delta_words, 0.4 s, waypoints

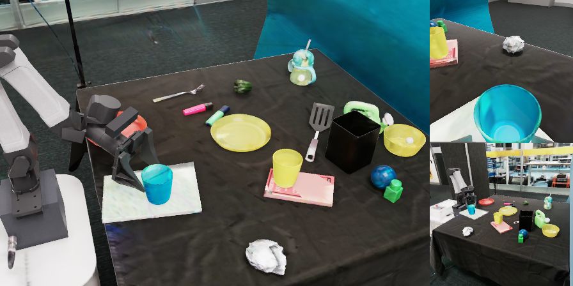R -163 745 818, 83 32 -46, -49 3 -87, 74. Camera 805, 0 61 79, 100 0 0

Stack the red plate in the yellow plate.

R left 61 up 7 away 19 tipaway 7 ccw 3 tipleft 8 open 1
